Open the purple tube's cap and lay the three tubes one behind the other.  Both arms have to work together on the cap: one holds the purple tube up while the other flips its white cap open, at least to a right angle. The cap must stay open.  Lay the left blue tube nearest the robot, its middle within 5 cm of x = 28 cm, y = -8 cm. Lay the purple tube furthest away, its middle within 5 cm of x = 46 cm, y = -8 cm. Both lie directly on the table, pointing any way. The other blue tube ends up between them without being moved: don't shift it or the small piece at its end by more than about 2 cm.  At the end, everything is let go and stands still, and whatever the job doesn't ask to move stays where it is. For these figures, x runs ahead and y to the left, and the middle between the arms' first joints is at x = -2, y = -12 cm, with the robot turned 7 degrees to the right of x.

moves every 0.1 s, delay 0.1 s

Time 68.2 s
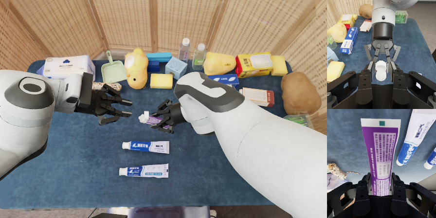C568 R488682309427568498502499400034e548557227 L469647308583556504506498400038e428546206

R491519504501500480490 L451491499502503498517
R490522505501500477490 L452491501502503498522
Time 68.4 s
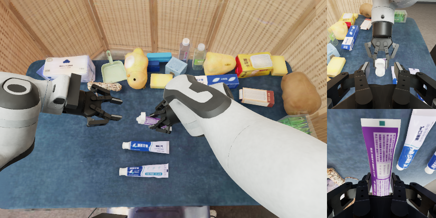C568 R487683309433574498503499400034e546557226 L462646308583556504506498400054e427546205

R488526506501501475490 L453492501502503498514
R486529508502501473490 L467494502502504498513
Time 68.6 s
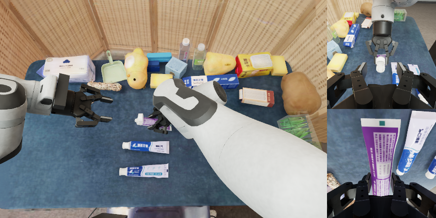C568 R486685309439579497503499400034e544558226 L456645307583556504507498400059e426546205

R485531509502501473490 L481496503501504498500
R486531510502501473490 L492499504501504498500
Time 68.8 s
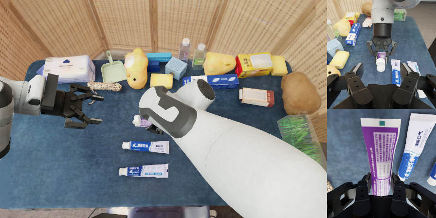C568 R484688308450586497503499400034e541558226 L451644307583556505507498400068e426546205

R487531512503501473490 L498500505501504498500
R487538513503501481490 L498501505501504498500
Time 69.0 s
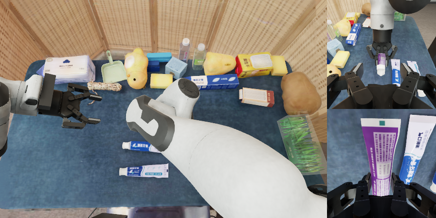C568 R481693308465594497503498400034e536560227 L450644307583555505507498400068e425546205

R486545513503501489490 L498500505501504498500
R490542513503501494490 L498500505501504498500
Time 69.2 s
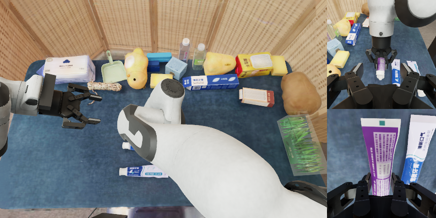C568 R479697308471596497503498400034e532563229 L450644307583555505507498400068e425546205

R496536513503501496490 L498500505501504498500
R497528512503501497490 L498500505501504498500
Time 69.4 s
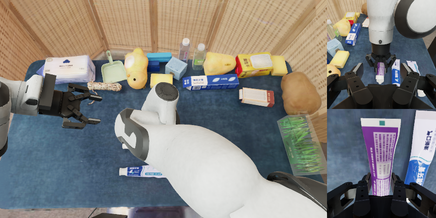C568 R479701309472596497502498400034e530565230 L450644307583555505507498400068e426546205

R495521510503500498490 L498500505501504498500
R494514509503500499524 L498499505501504498500
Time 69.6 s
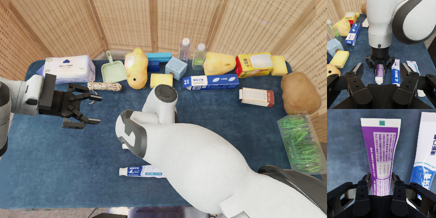C568 R479705309474596497502498400034e529567232 L450644307583555504506498400068e426546205

R493509508503500499524 L497500505501503499500
R494506507503500500524 L497501504
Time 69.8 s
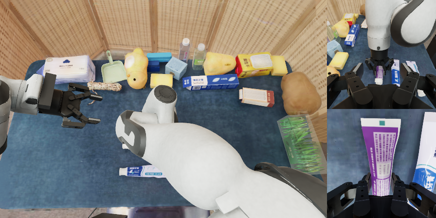C568 R479707310474597497502498400038e528568233 L450644307584555503504499400068e426546207

R494506507503500500516 L498500503
R495506506502500500507
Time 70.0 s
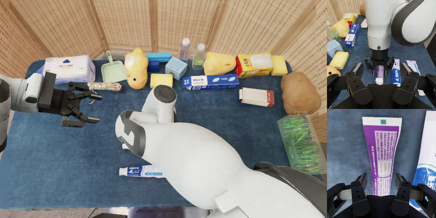C568 R479706310474596498502498400055e528568233 L450644308584555503504499400068e426546208

R496507505
R496507505
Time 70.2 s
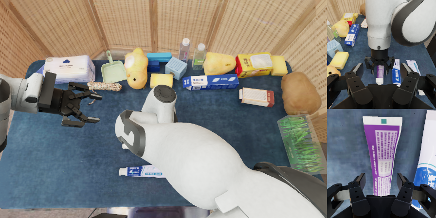C568 R479706310474596498502498400058e528568233 L450644308584555502504499400068e426546208

R496507505
R496507505
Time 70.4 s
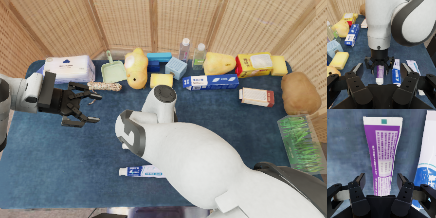C568 R479706310474596498502498400058e528568233 L450644308584555502504499400068e426546208

R495507505
R496507504
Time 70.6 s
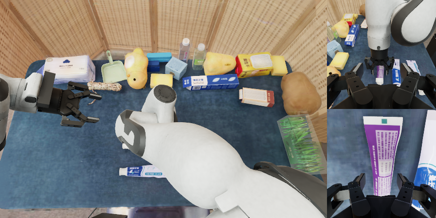C568 R478707310474596498502498400058e528568234 L449644308584555502503499400068e426546208

R497505503
R502492503
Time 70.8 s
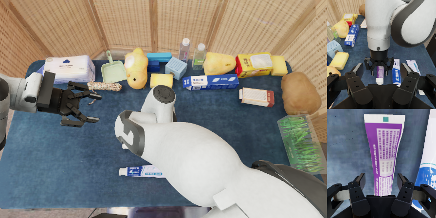C568 R478707311474596498502499400058e528569234 L449644308584555502503499400068e426546209

R505478503
R509466503
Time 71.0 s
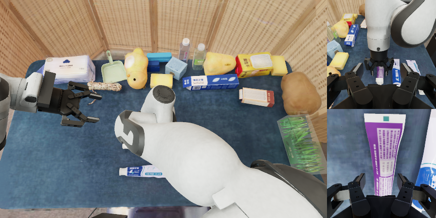C568 R478707311473596499502499400058e528569234 L449644308584555502503499400068e426546209

R512459500
R513458496
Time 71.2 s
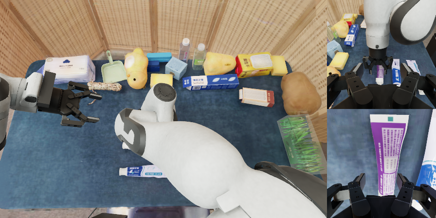C568 R478704313473596500502501400058e529568233 L449644308584555502503499400068e426546209

R514464492
R513471489
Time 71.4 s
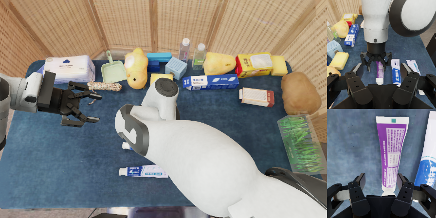C568 R479698314472596501502501400058e530565231 L449644308584555502503499400068e426546209

R513477488499499497500
R512482487499499497500
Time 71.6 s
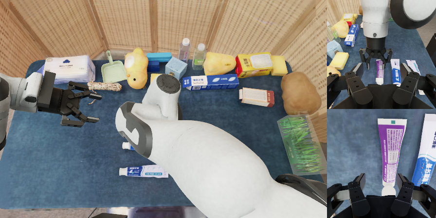C568 R480694315472596501502502400058e532563229 L449644308584555502503499400068e426546209

R511485488498500497500
R510486488
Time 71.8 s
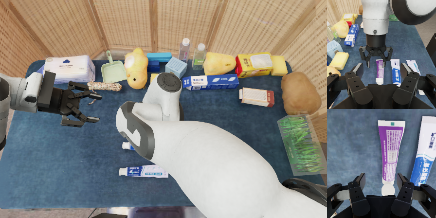C568 R481691314472596501502502400058e533562228 L449644308584555502503499400068e426546209

R510486489
R510486489
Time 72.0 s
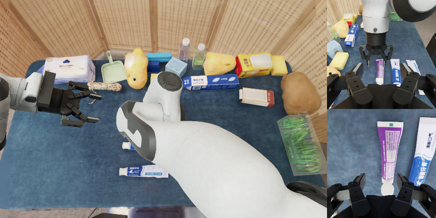C568 R481690314473596501502501400058e533561227 L449644308584555502503499400068e426546209

R510486489
R509489489
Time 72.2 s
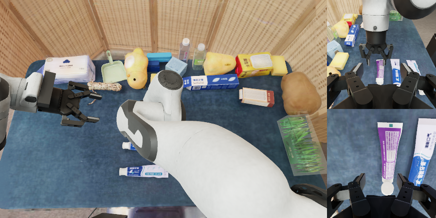C568 R481689314473596501501501400058e534561226 L450644308584554502503499400068e426546209

R508492489
R507494489
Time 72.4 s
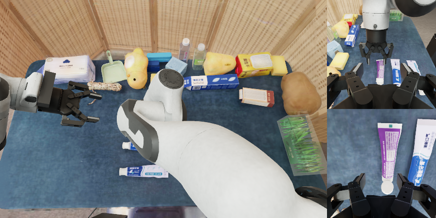C568 R482687314473596501501501400058e534560226 L450644308584554502503499400068e426546209

R507496489
R506496491
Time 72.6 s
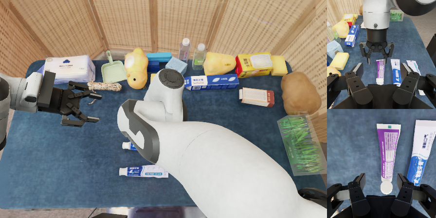C568 R482687314473596500502501400058e535560225 L450644308584554502503499400068e426546209

R504497492
R504497493
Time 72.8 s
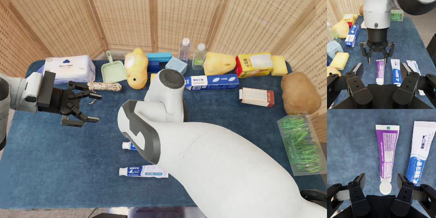C568 R483687313473596500501501400058e535559225 L450644308584554502503499400068e426546209

R503497494
R503497494
R503497494
R503497494
R503497494
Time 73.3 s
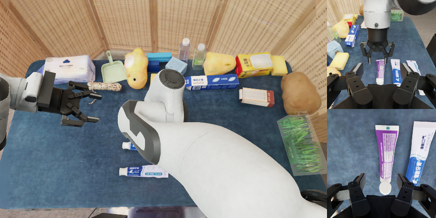C568 R483687313474596500502500400058e535559225 L450644308584554502503499400068e426546209

R502497495
R502498496
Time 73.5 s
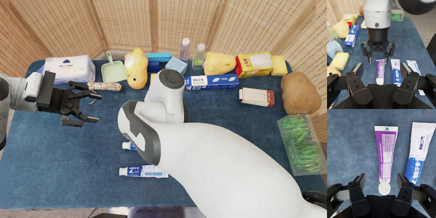C568 R483687312474597500502500400058e535559224 L450644308584554502503499400068e426546209

R501499497
hold
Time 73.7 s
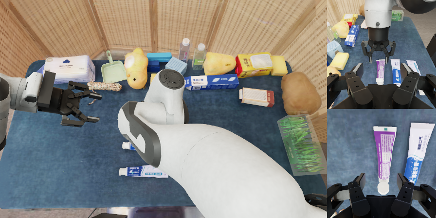C568 R483686312474597499502500400058e535559224 L450644308584554502503499400068e426546209

hold
hold
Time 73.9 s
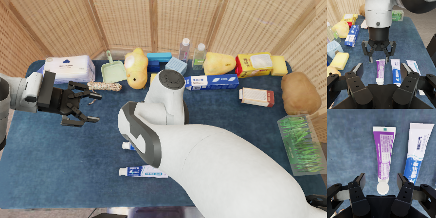C568 R483686311474597499502500400058e535558224 L450644308584554502503499400068e426546209

hold
hold
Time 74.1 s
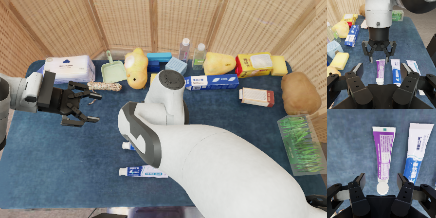C568 R483686311475597499502500400058e535558224 L450644308584554502503499400068e426546209

hold
hold
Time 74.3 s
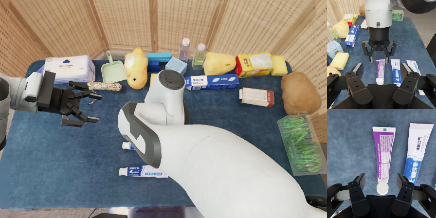C568 R483686311475597499502500400058e535558224 L450644308584554502503499400068e426546209

hold
hold
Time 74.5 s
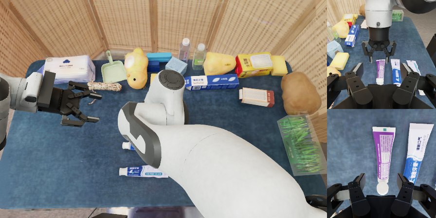C568 R483686311475597499502500400058e535558224 L450644308584554502503499400068e426546209

hold
hold
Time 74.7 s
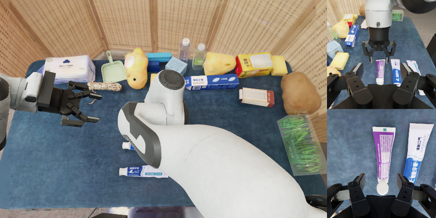C568 R483686311475597499502500400058e535558224 L450644308584554502503499400068e426546209

hold
hold
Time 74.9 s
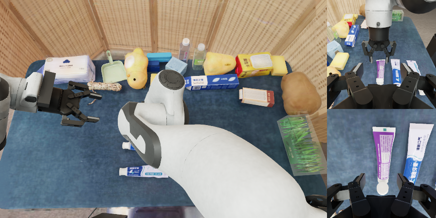C568 R483686311475597499502500400058e535558224 L450644308584554502503499400068e426546209

done
